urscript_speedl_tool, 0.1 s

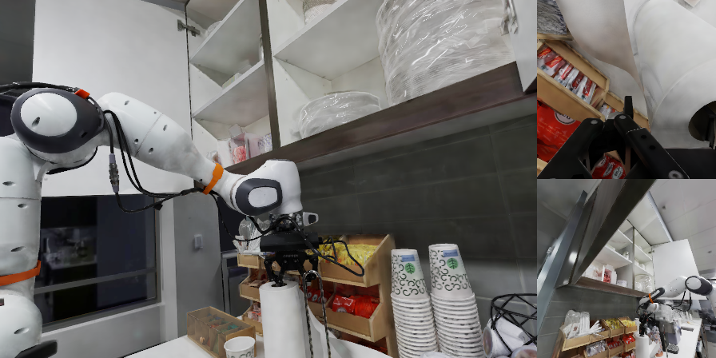R 51 188 755, 3 98 22, -99 -1 16, 56. Camera 447, 1 -15 99, 100 9 0

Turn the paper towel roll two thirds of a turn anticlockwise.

speedl(in_tool([0.003, -0.002, 0.004, 0.00, 0.00, 0.00]), a=5)
rq_move(92)
